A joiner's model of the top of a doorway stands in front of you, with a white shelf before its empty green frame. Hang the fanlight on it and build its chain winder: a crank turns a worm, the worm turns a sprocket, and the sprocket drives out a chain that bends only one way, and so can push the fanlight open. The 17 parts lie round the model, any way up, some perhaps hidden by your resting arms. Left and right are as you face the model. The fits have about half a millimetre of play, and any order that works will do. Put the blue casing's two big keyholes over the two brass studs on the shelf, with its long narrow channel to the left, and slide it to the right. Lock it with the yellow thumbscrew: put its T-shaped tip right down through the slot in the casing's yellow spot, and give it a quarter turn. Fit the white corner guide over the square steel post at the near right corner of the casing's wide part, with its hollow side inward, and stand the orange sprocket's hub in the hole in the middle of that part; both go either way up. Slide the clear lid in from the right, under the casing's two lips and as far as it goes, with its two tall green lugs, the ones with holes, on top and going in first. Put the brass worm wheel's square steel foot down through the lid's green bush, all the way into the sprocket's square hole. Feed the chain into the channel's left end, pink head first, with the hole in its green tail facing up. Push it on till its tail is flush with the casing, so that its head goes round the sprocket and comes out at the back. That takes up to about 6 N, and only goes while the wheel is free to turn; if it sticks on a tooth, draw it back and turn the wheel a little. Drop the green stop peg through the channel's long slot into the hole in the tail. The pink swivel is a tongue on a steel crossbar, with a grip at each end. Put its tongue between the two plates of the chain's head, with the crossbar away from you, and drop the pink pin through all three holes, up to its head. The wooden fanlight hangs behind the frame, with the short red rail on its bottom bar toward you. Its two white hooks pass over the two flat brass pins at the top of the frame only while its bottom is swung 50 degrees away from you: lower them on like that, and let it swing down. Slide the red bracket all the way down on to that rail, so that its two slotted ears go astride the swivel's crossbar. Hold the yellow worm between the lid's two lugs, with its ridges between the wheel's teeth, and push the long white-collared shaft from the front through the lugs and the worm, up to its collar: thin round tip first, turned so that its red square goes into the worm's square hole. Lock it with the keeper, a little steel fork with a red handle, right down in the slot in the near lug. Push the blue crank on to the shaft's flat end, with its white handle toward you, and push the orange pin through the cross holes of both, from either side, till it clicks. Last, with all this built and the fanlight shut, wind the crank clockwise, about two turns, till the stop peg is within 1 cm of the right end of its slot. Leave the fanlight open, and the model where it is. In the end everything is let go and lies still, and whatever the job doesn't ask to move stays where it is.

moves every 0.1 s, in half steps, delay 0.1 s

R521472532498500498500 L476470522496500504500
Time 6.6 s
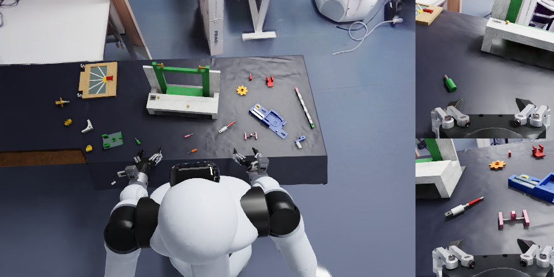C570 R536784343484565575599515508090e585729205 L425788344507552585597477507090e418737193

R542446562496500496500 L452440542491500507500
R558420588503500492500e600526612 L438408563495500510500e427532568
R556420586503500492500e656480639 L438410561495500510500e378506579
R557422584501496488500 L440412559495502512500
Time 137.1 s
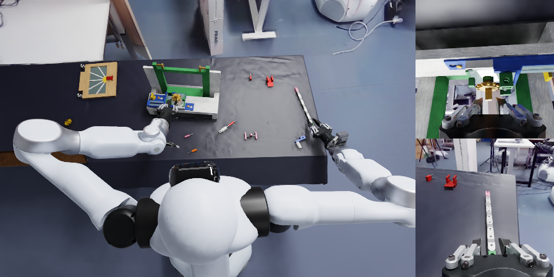C570 R623789382478550584597499526030e632677267 L457752391514550586401501515022e373663307

R499508514498502502500
R499508514
R499506514
R497506516
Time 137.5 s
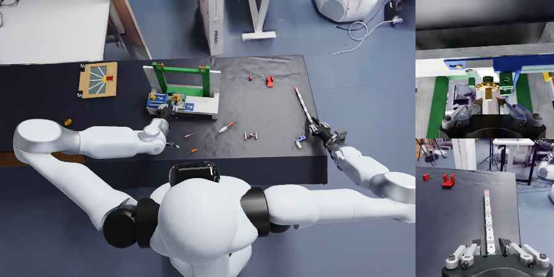C570 R622791385478551583597500525030e632678270 L457752391514550586401501515022e373663307

R499506514
R499506510
R502504504
hold
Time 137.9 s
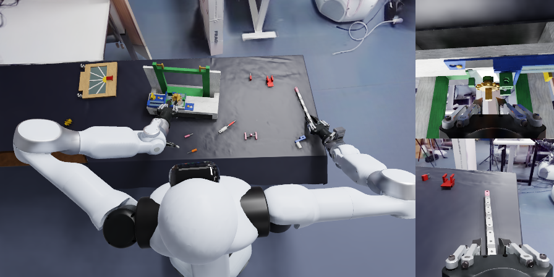C570 R622791387478551583597500525030e632679272 L457752391514550586401501515022e373663307

hold
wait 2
R500500500500500500470
R500500500500500500470
R500500500500500500481
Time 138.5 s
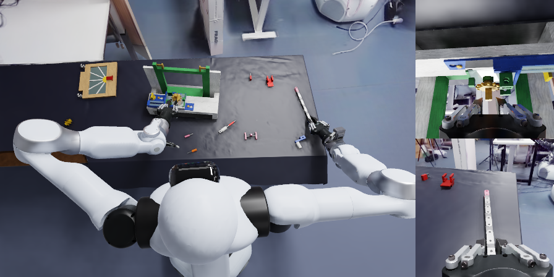C570 R622791387478551583597500525016e632679273 L457752391514550586401501515022e373663307

R500500500500500500489
R500500500500500500489
R500500500500500500489
R500486500499500506490
R500472500497500512490
R504462502496500520490
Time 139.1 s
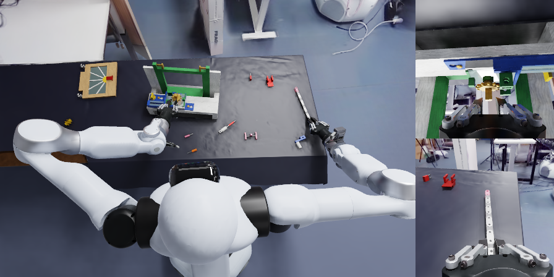C570 R621791386477551583597503525012e632679272 L457752391514550586401501515022e373663307

R501460506496500526490
R508464505494500526490
R510462503494502526490
R508474505499502514490
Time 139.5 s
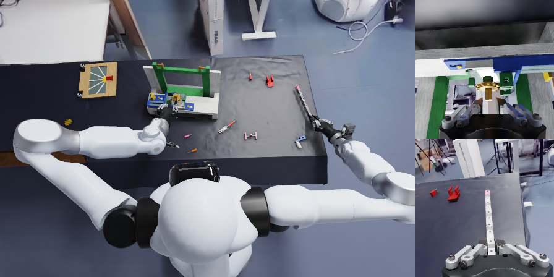C570 R621783386466550579594525525012e632678269 L457752391514550586401501515022e373663307

R506488505
R502496502
hold
hold
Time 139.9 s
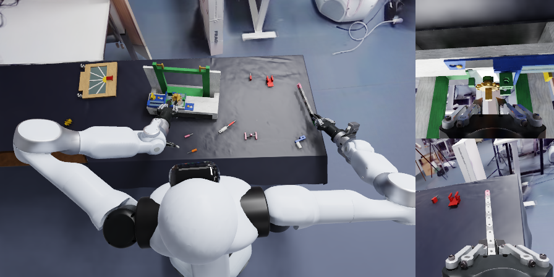C570 R622782386466549580594526524012e632677268 L457752391514550586401501515022e373662307

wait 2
R475484488496490498490 L501500494493506507500
R454468476495482493490 L501500488487512513500
R444454475497480494490 L503494488485512513500
R463470487498488496490 L501494494491506507500
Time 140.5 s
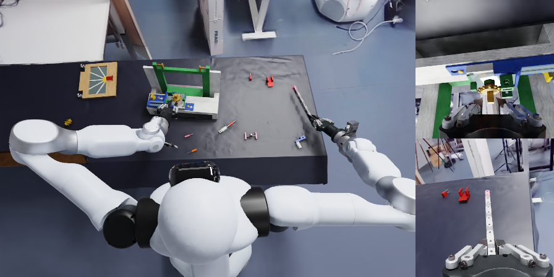C570 R615777382460554574592523533012e632676263 L458753389515558580402495522022e373659305

R459472486498488498490 L503492494491508507500
R446474475494482495490 L503498486485512511500
R436464476497478494490 L503492490485512513500
R459474488498488496490 L500492498493506507500
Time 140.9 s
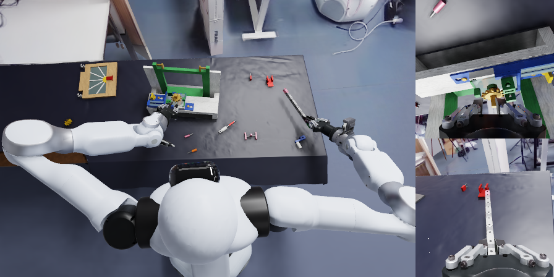C570 R605773378453558567588521543012e632674257 L458753385516567572405491530022e373654304

R459476488498488498490 L502490498493508507500
R446478479496482496490 L503498486485514511500
R432470478496478496490 L503492488485514511500
R457480486498488498490 L500492498491508507500
